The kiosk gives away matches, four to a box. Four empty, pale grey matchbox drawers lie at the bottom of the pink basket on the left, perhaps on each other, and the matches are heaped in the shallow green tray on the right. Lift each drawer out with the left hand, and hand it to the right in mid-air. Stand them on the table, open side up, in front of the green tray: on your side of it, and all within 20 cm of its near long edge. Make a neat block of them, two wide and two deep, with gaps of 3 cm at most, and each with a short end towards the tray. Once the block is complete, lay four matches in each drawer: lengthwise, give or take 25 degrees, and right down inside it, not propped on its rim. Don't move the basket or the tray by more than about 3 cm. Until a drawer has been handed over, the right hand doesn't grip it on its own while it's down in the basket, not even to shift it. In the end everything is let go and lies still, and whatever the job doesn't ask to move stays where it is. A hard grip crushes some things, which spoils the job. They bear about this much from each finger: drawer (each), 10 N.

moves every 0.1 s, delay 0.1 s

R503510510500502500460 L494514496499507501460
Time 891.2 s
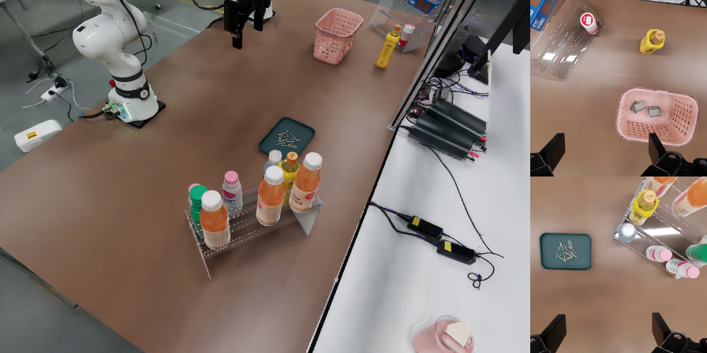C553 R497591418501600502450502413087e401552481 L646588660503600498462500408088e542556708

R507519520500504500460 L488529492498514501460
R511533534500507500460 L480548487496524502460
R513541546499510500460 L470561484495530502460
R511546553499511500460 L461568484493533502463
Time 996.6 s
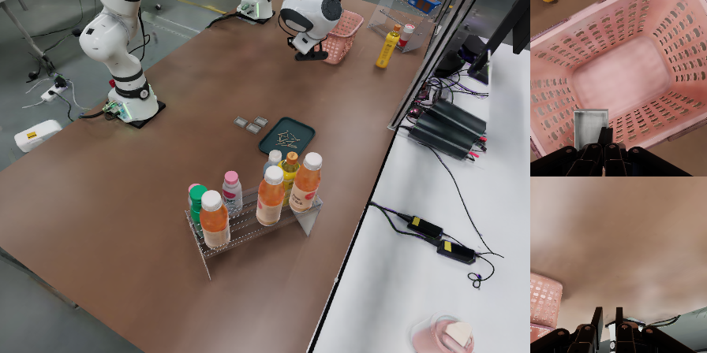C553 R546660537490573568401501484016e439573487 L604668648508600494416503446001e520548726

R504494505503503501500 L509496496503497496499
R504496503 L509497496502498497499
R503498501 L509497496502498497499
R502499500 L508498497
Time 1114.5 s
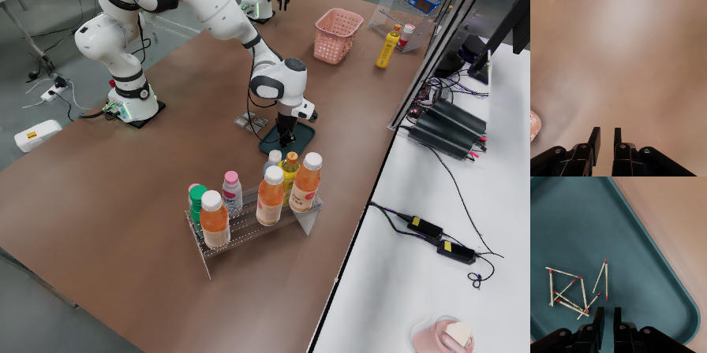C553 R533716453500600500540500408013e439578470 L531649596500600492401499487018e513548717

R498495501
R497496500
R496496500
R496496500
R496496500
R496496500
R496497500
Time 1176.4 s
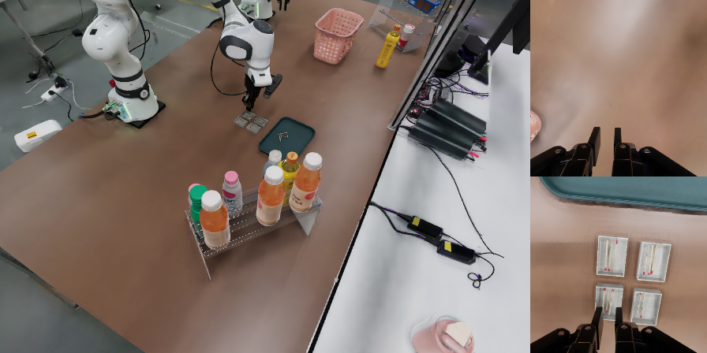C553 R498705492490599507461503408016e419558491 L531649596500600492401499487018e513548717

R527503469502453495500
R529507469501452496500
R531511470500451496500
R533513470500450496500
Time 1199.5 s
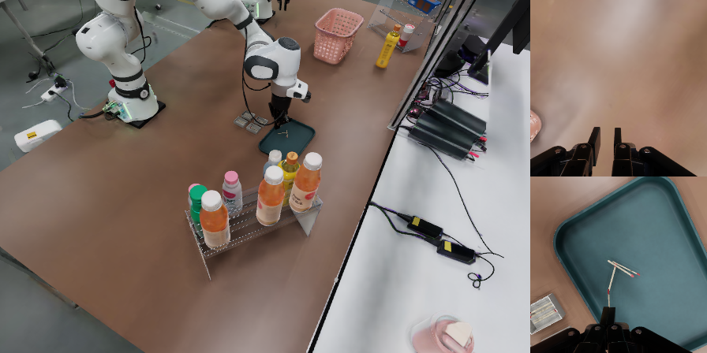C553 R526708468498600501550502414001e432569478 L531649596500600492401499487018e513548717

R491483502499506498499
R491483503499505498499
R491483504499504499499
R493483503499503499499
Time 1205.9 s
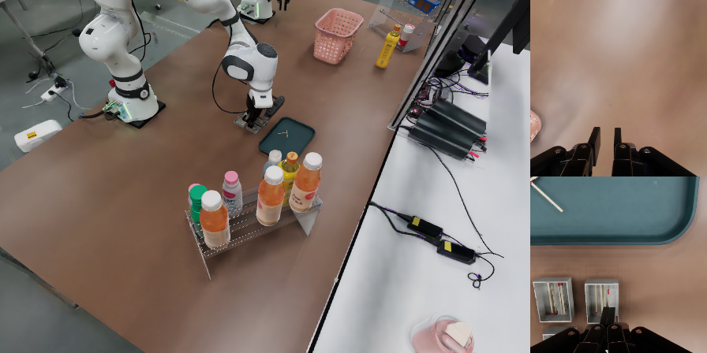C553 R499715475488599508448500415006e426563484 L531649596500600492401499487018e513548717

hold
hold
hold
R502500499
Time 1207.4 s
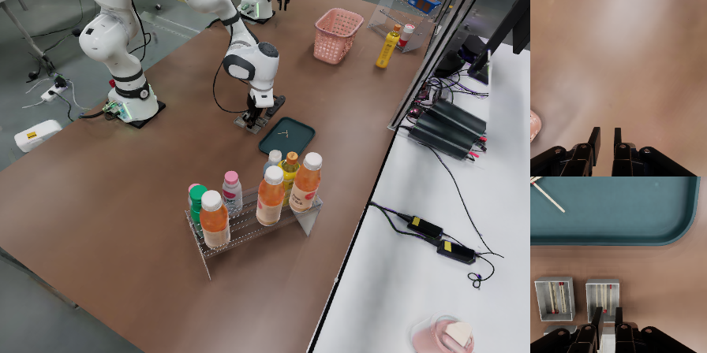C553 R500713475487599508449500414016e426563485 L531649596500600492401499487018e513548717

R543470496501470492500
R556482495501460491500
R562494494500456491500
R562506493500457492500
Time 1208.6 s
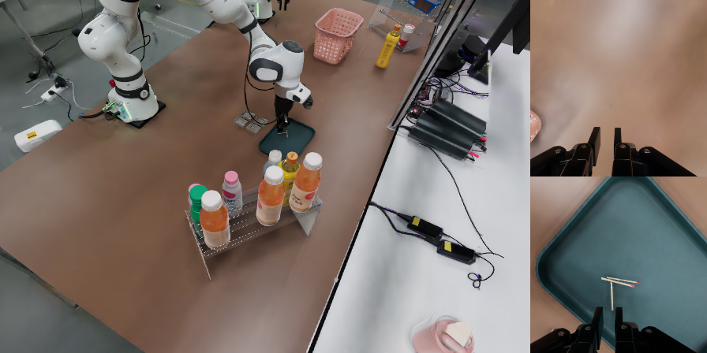C553 R529714471497600499524500403016e438573481 L531649596500600492401499487018e513548717

R508510500
R507510500
R506511500
R506511500
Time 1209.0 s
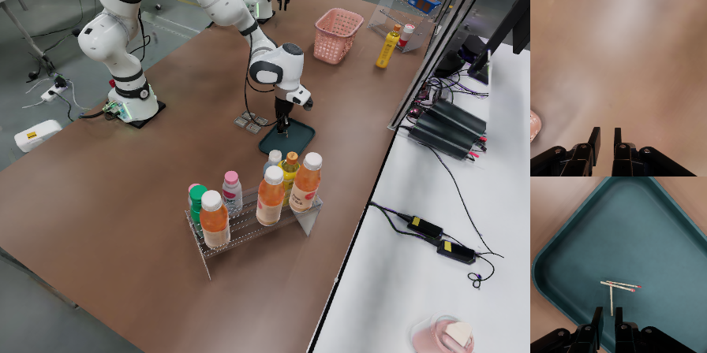C553 R530715471498600500524500403016e439575480 L531649596500600492401499487018e513548717

R506511500
R506510499
R506509499
R506508499
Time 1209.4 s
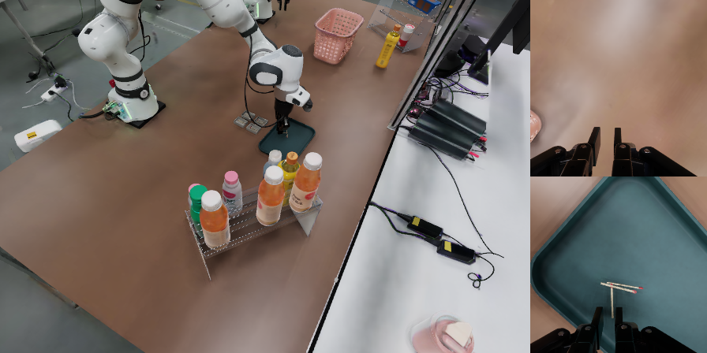C553 R530717471498600500524500403016e439575480 L531649596500600492401499487018e513548717

R506508499
R506508499
R506509499
R506509499
R506509499
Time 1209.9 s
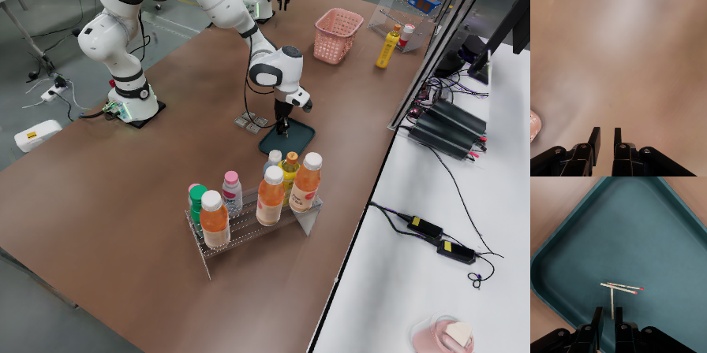C553 R530717471498600500524500403016e440576480 L531649596500600492401499487018e513548717

R506508499
R506507499
R506506499
R506506499
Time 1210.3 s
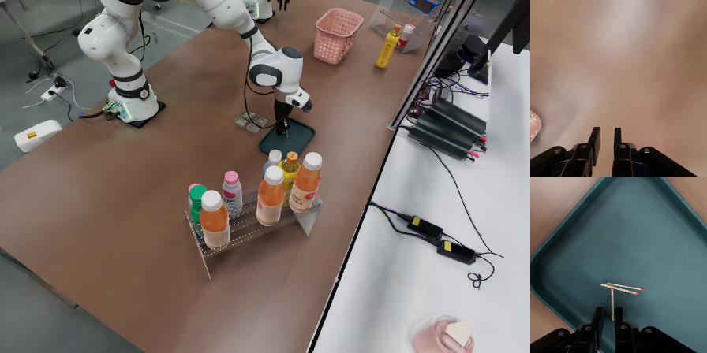C553 R530718471498600500524500403016e440576480 L531649596500600492401499487018e513548717

R505506499
R503504500
R502502501
R501502501
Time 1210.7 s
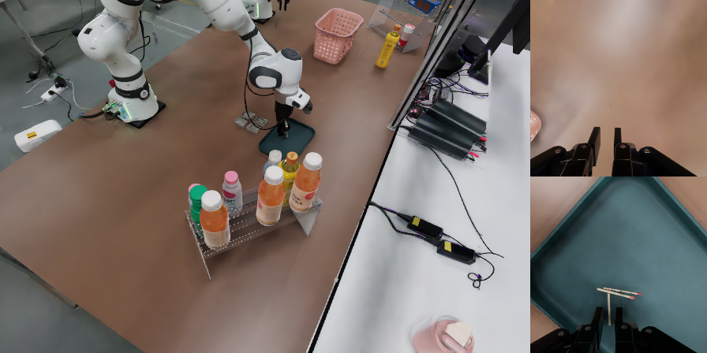C553 R531719471500600501524501403016e440577479 L531649596500600492401499487018e513548717

R500502501
R500502501
R500502501
R500502501500500501484
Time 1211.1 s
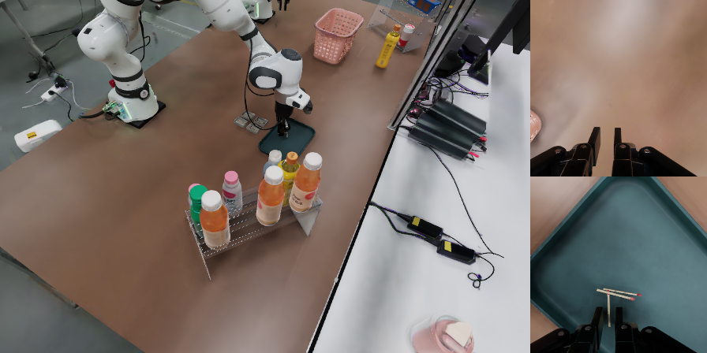C553 R531719471500600501524501403016e440577479 L531649596500600492401499487018e513548717

R500502501500500501484
R500502501500500501485
R499502499
R498502499
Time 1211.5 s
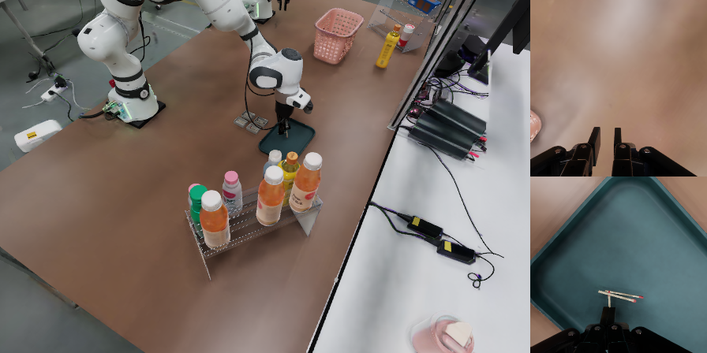C553 R531719471500600501525501403001e440577479 L531649596500600492401499487018e513548717

R498502499
R498502499
R498502499
R498502499
R498502499
R498501499
R498499499
R498493499
R498487499
R498474499
R498462499
R491453501499505501499
R483446503499509501499
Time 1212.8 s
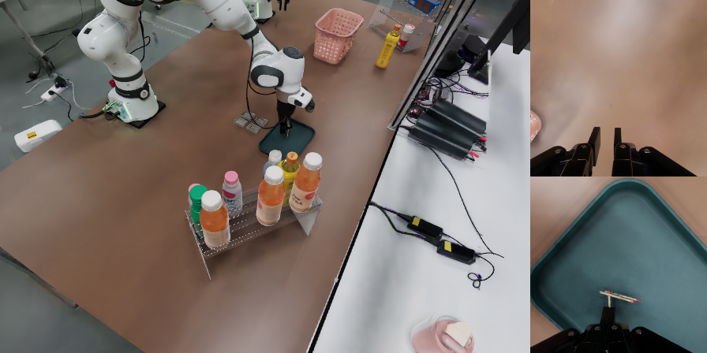C553 R533716471501600501525501403001e440576479 L531649596500600492401499487018e513548717

R476454506500514502499
R470464510500517502499
R470476510501514502499
R474483510501510502499
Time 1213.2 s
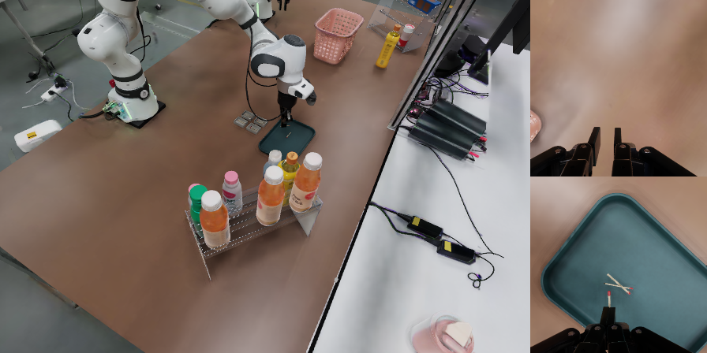C553 R532707471501600500516499401001e436572480 L531649596500600492401499487018e513548717

R479485508501507502499
R483485507501506501499
R484485507501506501499
R485484507501505501499
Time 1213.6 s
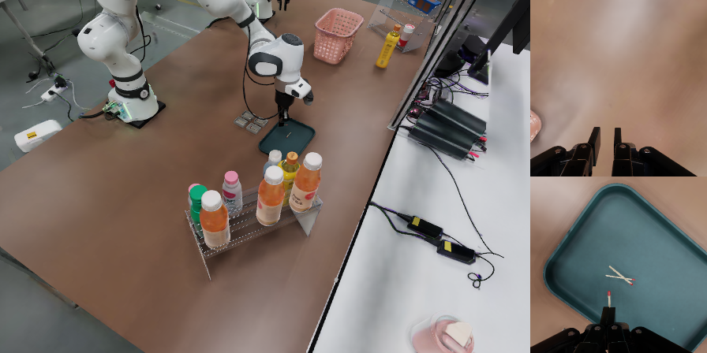C553 R530707472500600500513500401001e434570481 L531649596500600492401499487018e513548717

R486484505500504501499
R490485502
R495488500
R499493499
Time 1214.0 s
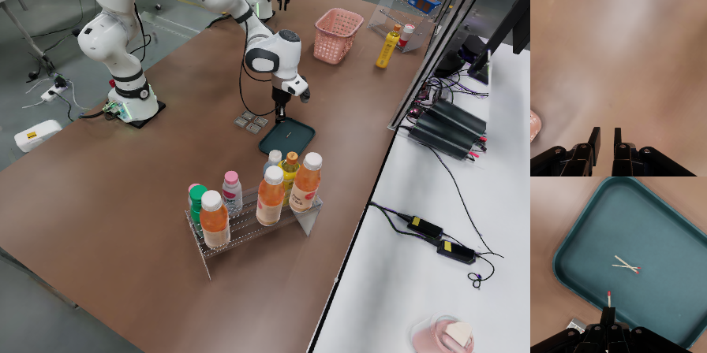C553 R526704473499600501509501400001e432568482 L531649596500600492401499487018e513548717

R501499499
R503503499
R503504499
R503504500
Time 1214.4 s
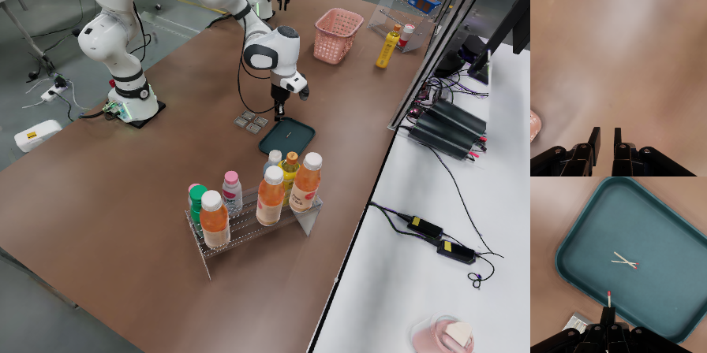C553 R526702473499600500508500400001e430566483 L531649596500600492401499487018e513548717

R504504500
R504504500
R504504500
R504504500
R504503500
R505502500
R505500500
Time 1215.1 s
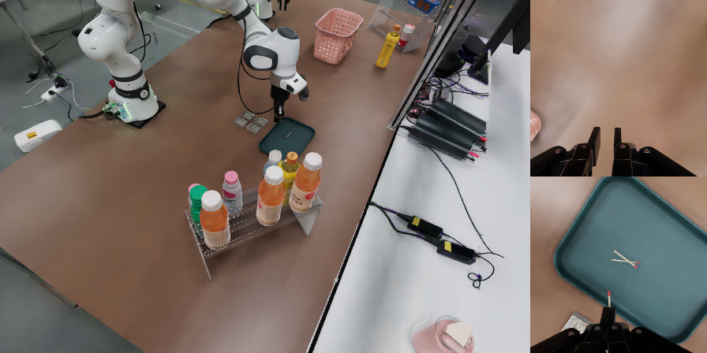C553 R525703473498600500508500400001e430567483 L531649596500600492401499487018e513548717

R505500500
R503500500
hold
hold
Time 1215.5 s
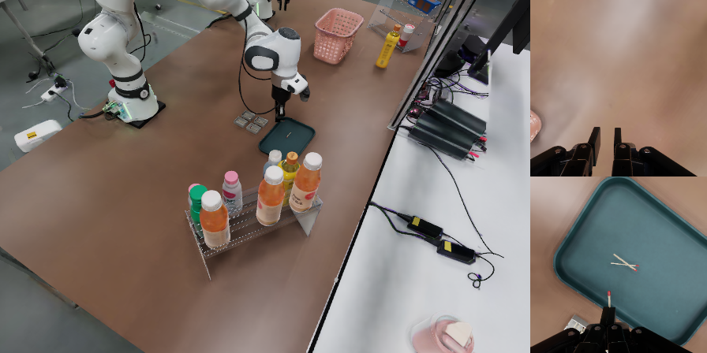C553 R526703473499600500508500400001e431567483 L531649596500600492401499487018e513548717

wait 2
R485500509501508501499
R471501518502516503499
R451501530502526505499
R434499537502532507499
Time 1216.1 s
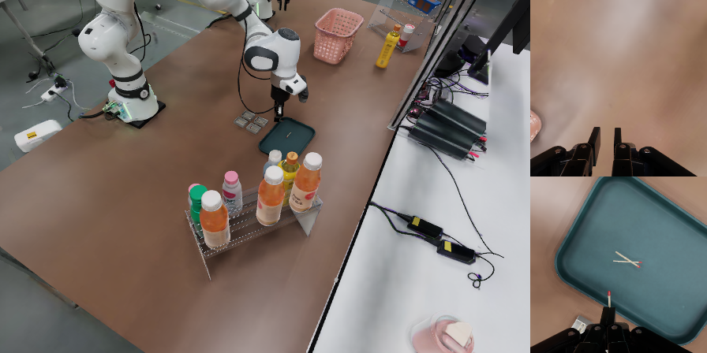C553 R524705476497600502499502400001e431567484 L531649596500600492401499487018e513548717

R424494540501535508499
R419489540501536508499
R425492533500533507499
R432496526499529506499
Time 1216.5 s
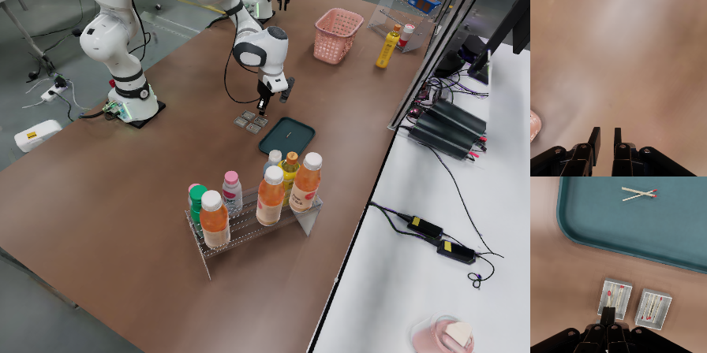C553 R508708489490599507466503406001e426563488 L531649596500600492401499487018e513548717

R451505515499520504499
R468513506499512501499
R481513501499507500499
R488512499500504499499
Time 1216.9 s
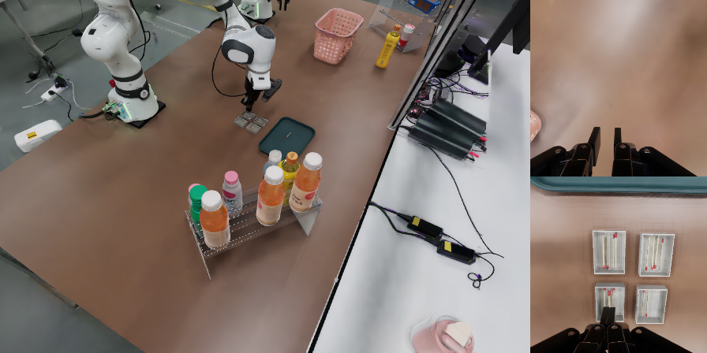C553 R496710495487599508449500414001e422560490 L531649596500600492401499487018e513548717

R492510498500503500499
R493510498
R494508498
R495507499
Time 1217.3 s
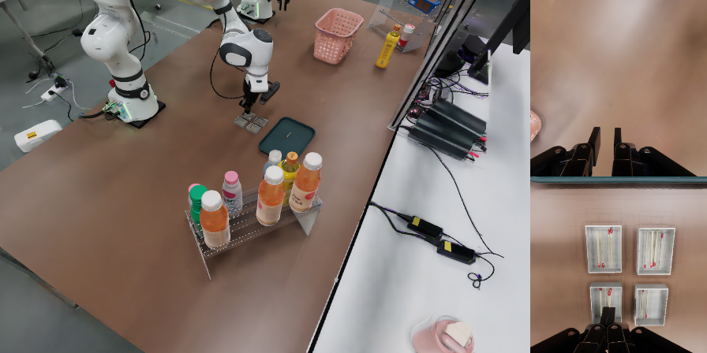C553 R495713495487599508448500415001e423561490 L531649596500600492401499487018e513548717

R495504499
R495502499
R496501499
R496501499
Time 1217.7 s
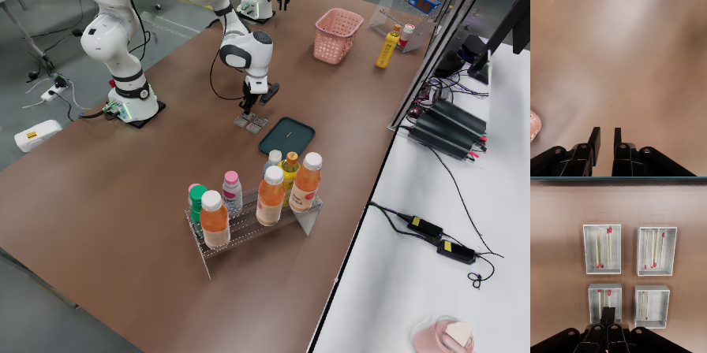C553 R494714495486599509448500415001e424561490 L531649596500600492401499487018e513548717

R496501499
R495501499
R495501499
R496500500
R497499500
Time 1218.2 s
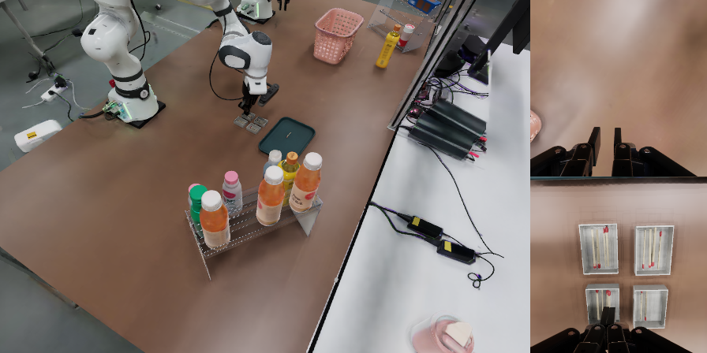C553 R494715494487599509446500416001e424561490 L531649596500600492401499487018e513548717

R499498500
R500498500
R500497500
R500497500
R500497500
R500497500
R500497500
R500497500
R500497500
R499498500
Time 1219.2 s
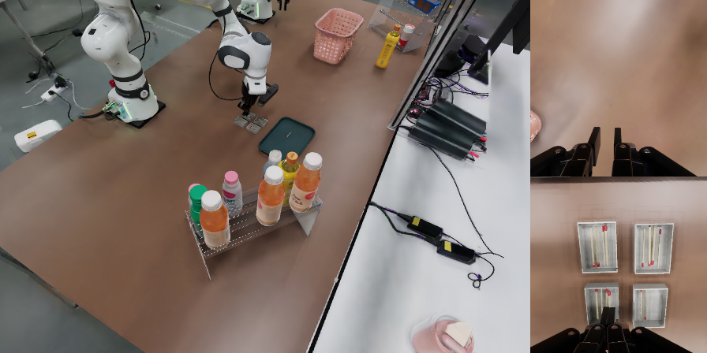C553 R494715495487599509446500416001e424561490 L531649596500600492401499487018e513548717

hold
R498499500
R498500500
R498500500
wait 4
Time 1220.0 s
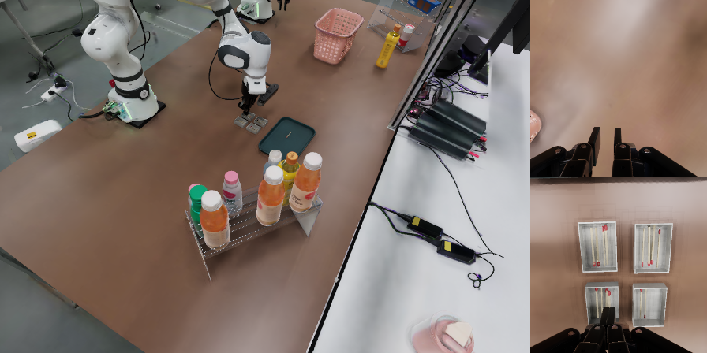C553 R493715495487599509446500416001e423561490 L531649596500600492401499487018e513548717

R500500500500500500515
R499500500500500500515
R499500500500500500515
hold
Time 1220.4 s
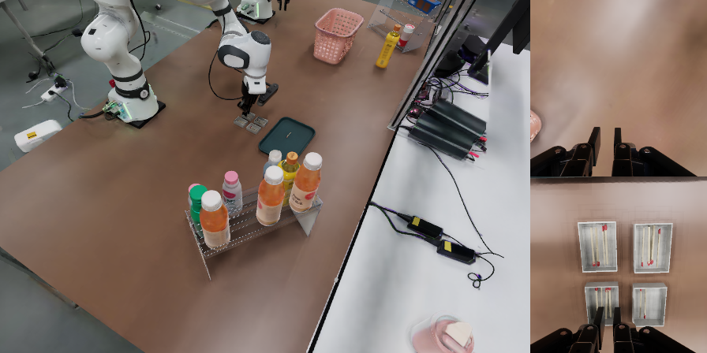C553 R493715495487599508446500416014e423561490 L531649596500600492401499487018e513548717

hold
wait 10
R503483499500501500500
R506467498499502499500
R527466489497509498500
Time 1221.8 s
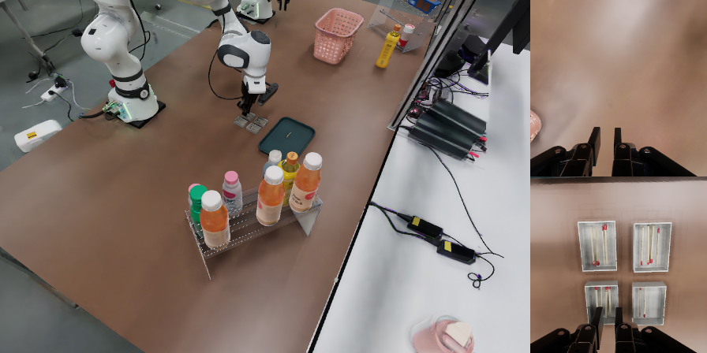C553 R493713495487599509446500416016e422560490 L531649596500600492401499487018e513548717

R547471481496516497500
R563484473495520497500
R573498469494522498500
R578510467494522498500
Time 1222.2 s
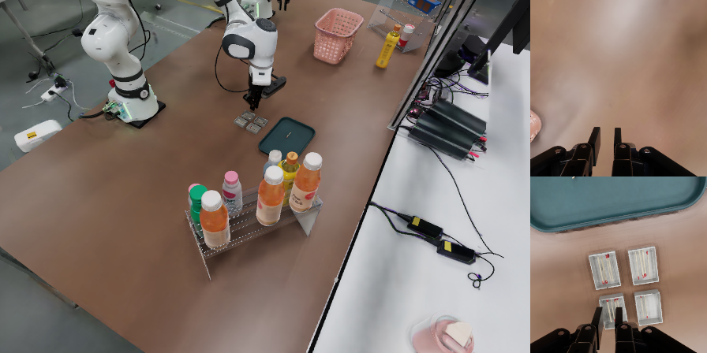C553 R504702490494600507432501427016e420559491 L531649596500600492401499487018e513548717

R581519467493522498500
R579525467494521499500
R576526468494521499500
R561532473495515500500
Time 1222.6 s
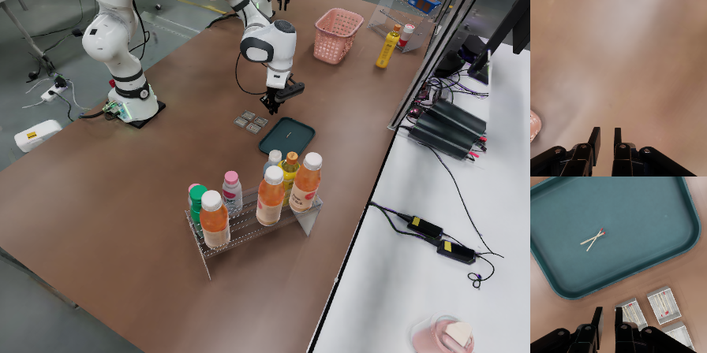C553 R524701481500600505416502446016e429565489 L531649596500600492401499487018e513548717

R547537479495510500500
R530540485496505501500
R519540490496502502500
R514534491497500501500
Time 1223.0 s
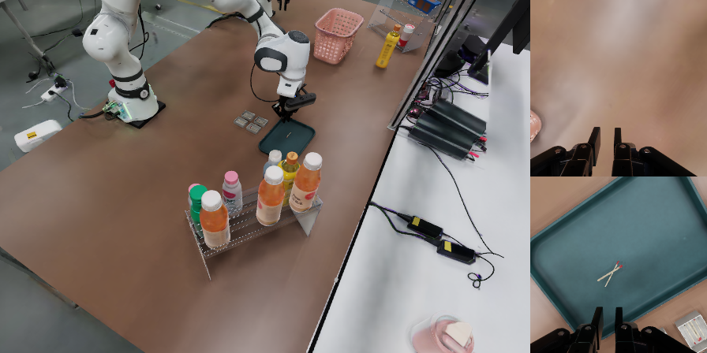C553 R535707477501600503410502456016e438572488 L531649596500600492401499487018e513548717

R512528492497500501500
R512524491497499500500
R511521491497499500500
R511521491497499500500
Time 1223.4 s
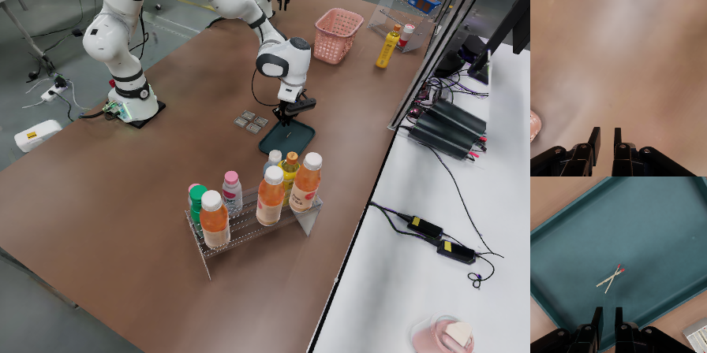C553 R536712477500600503410501457016e441575488 L531649596500600492401499487018e513548717

R510522492497499500500
R510522492497499500500
R510522492497499500500
R510521492497499500500
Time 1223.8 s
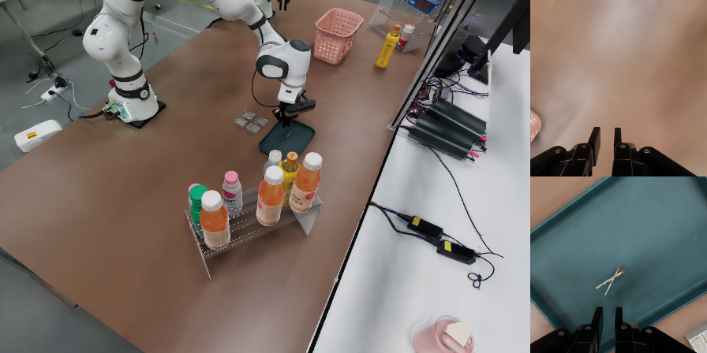C553 R536713477500600503410501457016e441576488 L531649596500600492401499487018e513548717

R510520492497499500500
R510519492497499500500
R510519492497499500500
R510519492497499500500
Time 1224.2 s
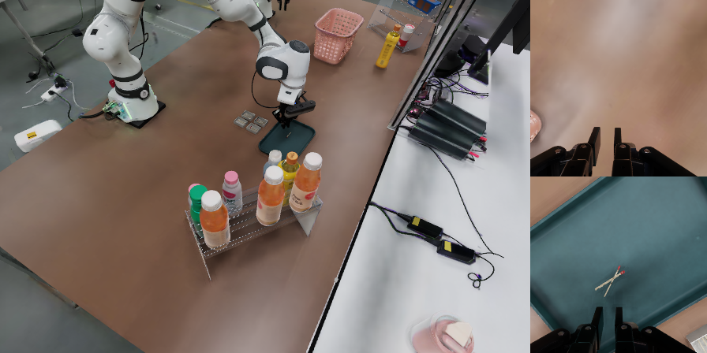C553 R536714477500600503410501457016e442577488 L531649596500600492401499487018e513548717

R510519492497499500500
R510519492497499500500
R510519492497499500500
R510518492497499500500
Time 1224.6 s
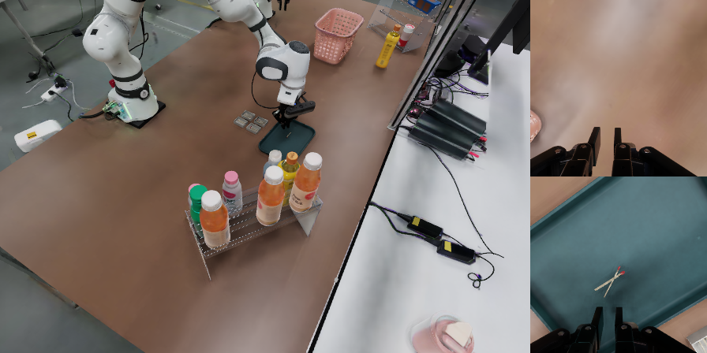C553 R536715477500600503410501457016e442577488 L531649596500600492401499487018e513548717

R510518492497499500500
R510517492497499500500
R510517492497499500500
R508516493497499501500
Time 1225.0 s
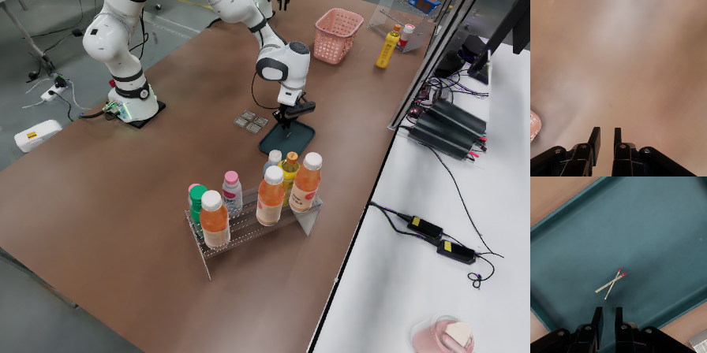C553 R537716476501600502410501457016e443578488 L531649596500600492401499487018e513548717

R505514495
R503509498
R501503499
R498502500
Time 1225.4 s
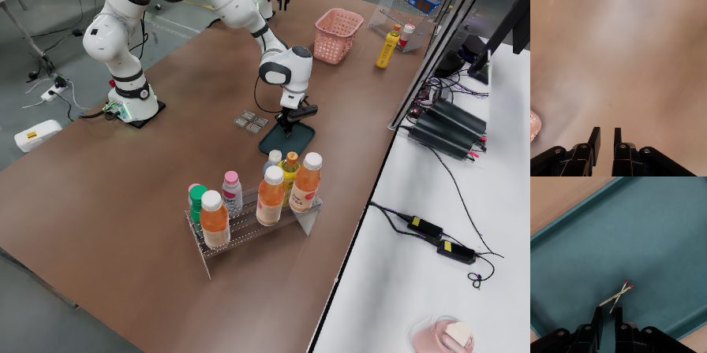C553 R539719475500600500410500457016e445581488 L531649596500600492401499487018e513548717

R496502500
R496502500
R496502500
R496502500
R496502500500500501484
R496502500500500501484
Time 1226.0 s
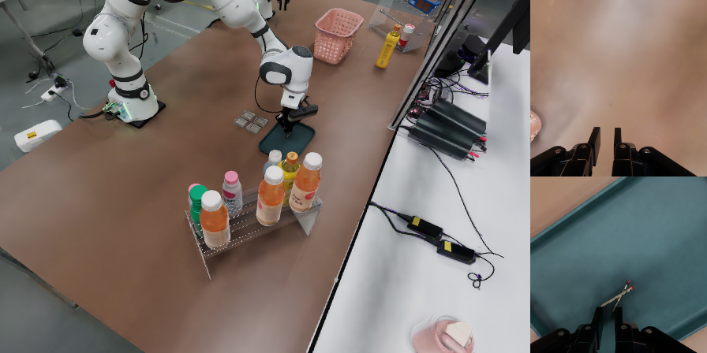C553 R539719475500600500410500457016e445581488 L531649596500600492401499487018e513548717

R496502500500500501485
R496502500
R495502500
R495502500
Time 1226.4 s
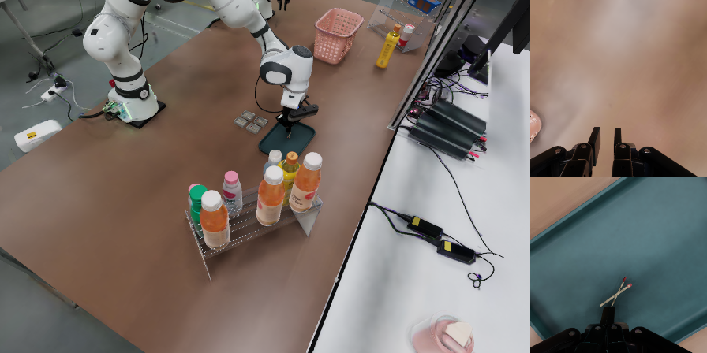C553 R539719475501600500410500457000e445581488 L531649596500600492401499487018e513548717

R495502500
R495502500
R495502500
R495502500
R495502500
R495501500
R495499500
R495490500
R495480500
R490463501
R485446502
R476444505
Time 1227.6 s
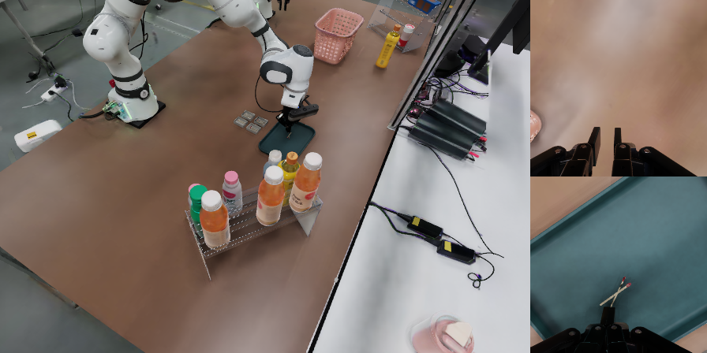C553 R539717475500600499410499457000e445580488 L531649596500600492401499487018e513548717

R466450508
R500500500
R500500500
R505504499
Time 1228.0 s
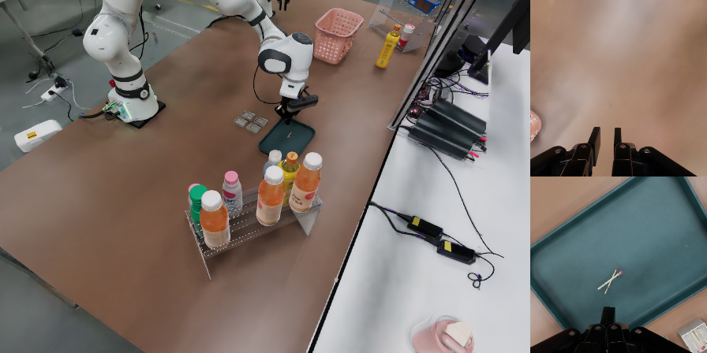C553 R537709475499600499410499457000e440575489 L531649596500600492401499487018e513548717

R506499499
R506493500
R505489501
R504489501
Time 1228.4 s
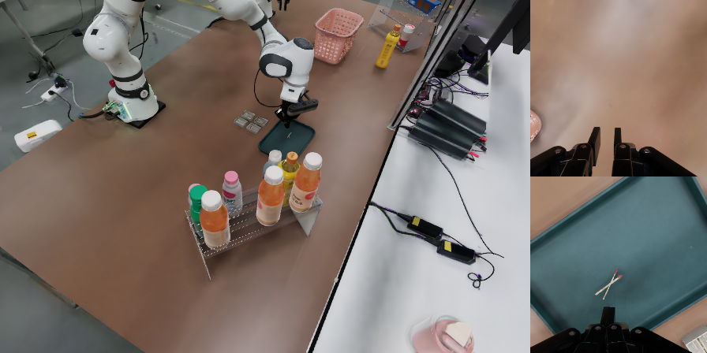C553 R537712475498600499410498457000e442577489 L531649596500600492401499487018e513548717

R504489501
R502490501
R500492501
R498494502
